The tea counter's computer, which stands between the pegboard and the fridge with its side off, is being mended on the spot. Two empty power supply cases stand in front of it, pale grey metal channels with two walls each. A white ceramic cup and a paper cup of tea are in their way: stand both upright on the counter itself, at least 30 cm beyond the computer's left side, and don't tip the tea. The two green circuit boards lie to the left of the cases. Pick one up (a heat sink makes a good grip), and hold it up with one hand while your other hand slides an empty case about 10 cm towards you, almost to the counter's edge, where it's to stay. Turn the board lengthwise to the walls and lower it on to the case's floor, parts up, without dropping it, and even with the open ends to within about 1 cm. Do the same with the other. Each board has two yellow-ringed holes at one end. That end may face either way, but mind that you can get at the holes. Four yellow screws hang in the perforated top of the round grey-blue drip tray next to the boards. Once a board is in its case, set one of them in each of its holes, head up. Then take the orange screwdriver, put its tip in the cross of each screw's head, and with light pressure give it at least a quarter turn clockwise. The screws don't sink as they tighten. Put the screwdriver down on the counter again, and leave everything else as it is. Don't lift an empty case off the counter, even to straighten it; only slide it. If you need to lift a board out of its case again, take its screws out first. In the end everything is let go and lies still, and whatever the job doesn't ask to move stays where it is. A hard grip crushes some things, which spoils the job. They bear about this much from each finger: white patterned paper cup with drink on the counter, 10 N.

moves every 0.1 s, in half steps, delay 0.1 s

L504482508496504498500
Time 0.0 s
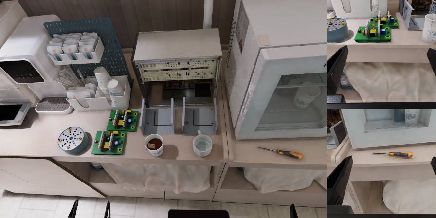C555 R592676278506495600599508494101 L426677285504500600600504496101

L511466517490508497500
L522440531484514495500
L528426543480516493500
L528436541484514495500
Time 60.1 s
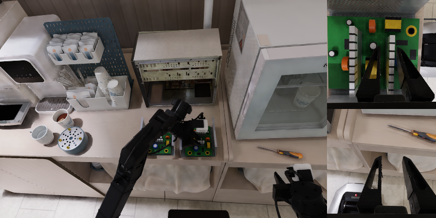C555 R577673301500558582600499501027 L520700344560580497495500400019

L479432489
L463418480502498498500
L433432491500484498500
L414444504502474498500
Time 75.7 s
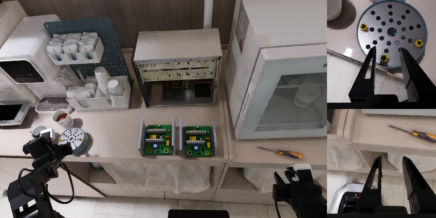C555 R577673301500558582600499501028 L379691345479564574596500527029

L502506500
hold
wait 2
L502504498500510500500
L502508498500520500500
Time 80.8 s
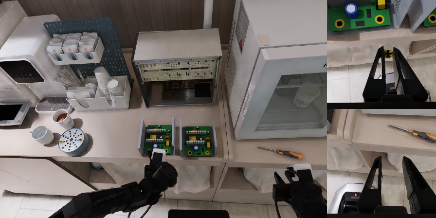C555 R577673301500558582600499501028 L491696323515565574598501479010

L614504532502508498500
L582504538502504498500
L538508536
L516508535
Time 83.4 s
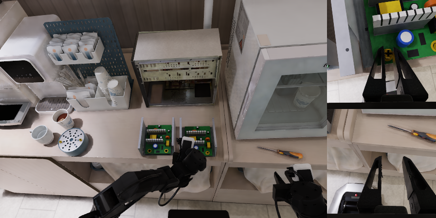C555 R577673301500558582600499501028 L509704337519564575597500476010

L500506498
hold
hold
hold
L500498500500500498514
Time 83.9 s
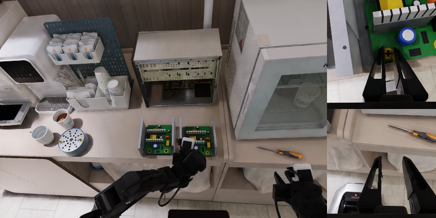C555 R577673301500558582600499501028 L509706337519564574597500476010

L500498500500500498506
hold
hold
hold
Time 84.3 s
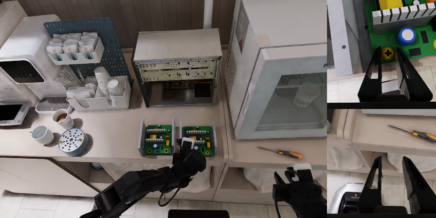C555 R577673301500558582600499501028 L509706336519564574597500475017

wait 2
L500490498
L500482498
L497468486
L497456474
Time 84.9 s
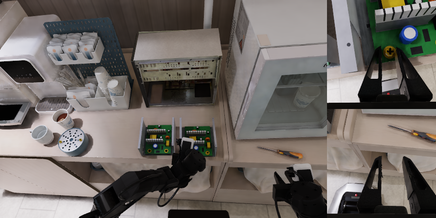C555 R577673301500558582600499501028 L508705336518565574597501476017

L500452458
L505456444
L455470448498486500500
L400480461498468498500
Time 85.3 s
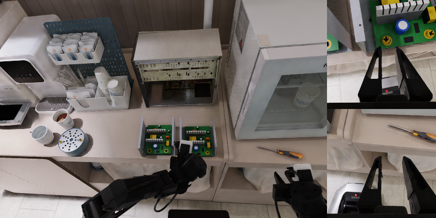C555 R577673301500558582600499501028 L506697329517565574598499478017

L361486475496458500504
L349490485494456500500
L346488498496454498505
L346488506496454498500
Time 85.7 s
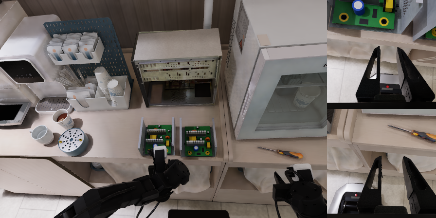C555 R577673301500558582600499501028 L481695324498567574600497506020

L346488512496454500500
L347488516496452498500
L347488522496450498505
L349488524496450496505
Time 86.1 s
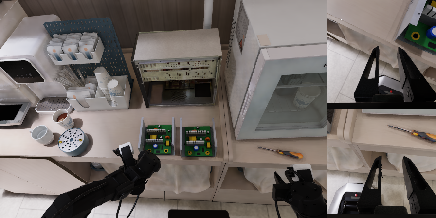C555 R577673301500558582600499501028 L452693327475569568593496538023

L349490526496450496505
L349488528496452498500
L351486531496452498500
L354484535498450496500
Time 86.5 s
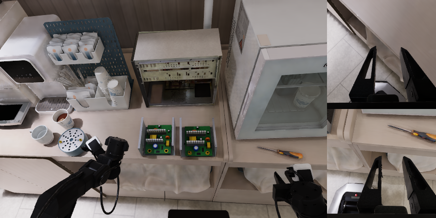C555 R577673301500558582600499501028 L419690333455572552573496569029

L354488541496450496500
L354490545496450498500
L359490555496452498500
L363490561496454498500
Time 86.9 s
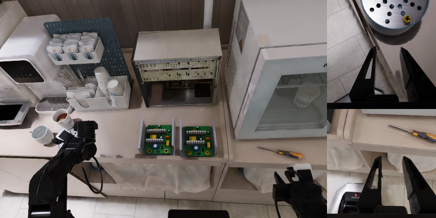C555 R577673301500558582600499501028 L394689339443575534550498587029

L377488566498458498500
L389488566498462498500
L422508550498474500500
L450528535500484500500
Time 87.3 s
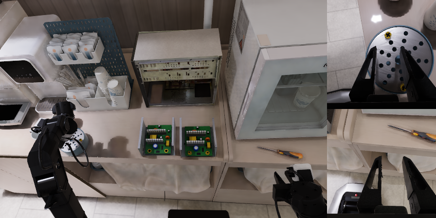C555 R577673301500558582600499501028 L370688352437576515522499597029

L479534513498494500500
L494528504
L500512502
hold
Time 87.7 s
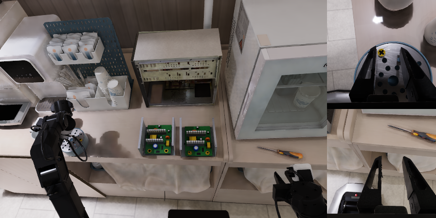C555 R577673301500558582600499501028 L367694353437577513520500598029

hold
hold
L500498498500492500500
L498500494500486500500
L496504494500482500495
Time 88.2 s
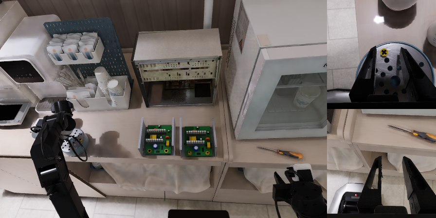C555 R577673301500558582600499501028 L367693352437577510516500599029

L498508492500478500495
L500512496498486500492
L500512500498496500494
L500514500
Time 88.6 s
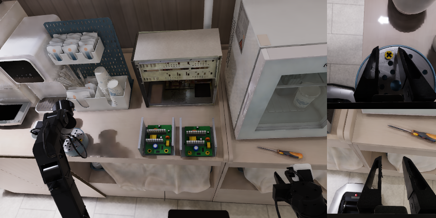C555 R577673301500558582600499501028 L366695351436577503504500600020

L500516500
L500512500
L500506500
L500502500500500500495
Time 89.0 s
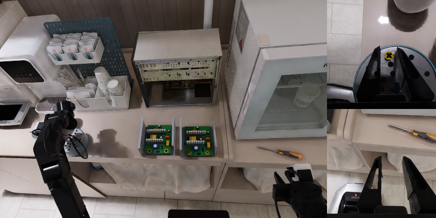C555 R577673301500558582600499501028 L366697351436577503504500600019

L500502500500500500495
L502502500500500500492
L502500500500500500494
L500502500500500500495
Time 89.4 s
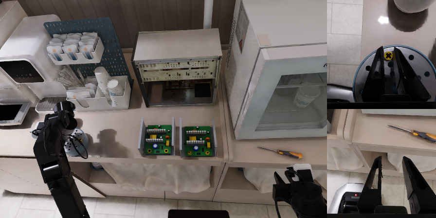C555 R577673301500558582600499501028 L366697351436577503504499600011

L500502500500500500495
L500502498500500500495
hold
hold
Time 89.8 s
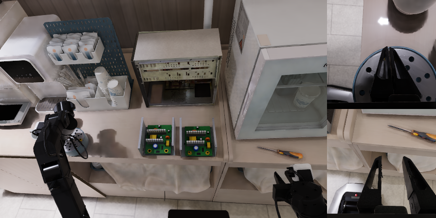C555 R577673301500558582600499501028 L366697351435576503504499600000

hold
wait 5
L500500500500500500532
L502500500498500500532
L500498500500500500521
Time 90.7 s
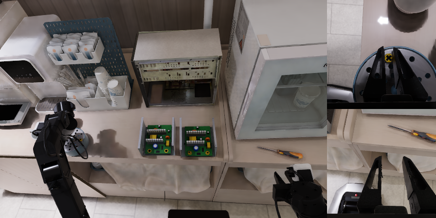C555 R577673301500558582600499501028 L366697351436577502504500600028

L498498504
L498496504
L498496502
hold
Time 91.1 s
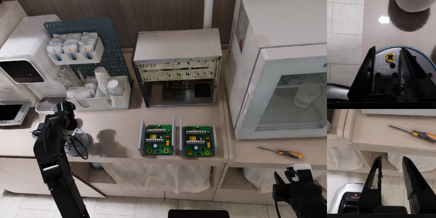C555 R577673301500558582600499501028 L366697351436577503504500600031

L500482500
L500468500
L500454502500512500500
L502448504500522500500
L502472502502518502500
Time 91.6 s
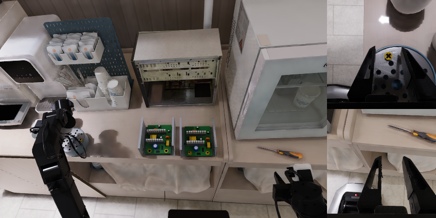C555 R577673301500558582600499501028 L367692351437577505510502599031

L502504500504514502500
L502526494500508498500
L502528492
L498514496
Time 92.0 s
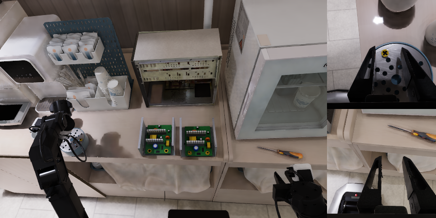C555 R577673301500558582600499501028 L367692352437577512519499598031

L498504498
hold
hold
L498504496498488500495
L498508496498478500495
